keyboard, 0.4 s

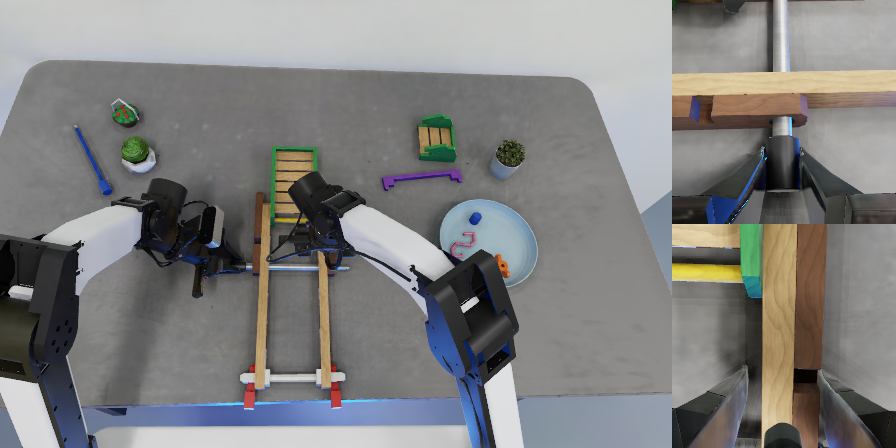R 39 830 399, -3 97 24, 100 2 5, 40. L -124 825 356, 70 72 0, 2 -2 -100, 20. Camera 842, 7 88 48, 100 -8 0

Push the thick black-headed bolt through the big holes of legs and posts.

R> r1 x1 L> d5 r1 w1 x20
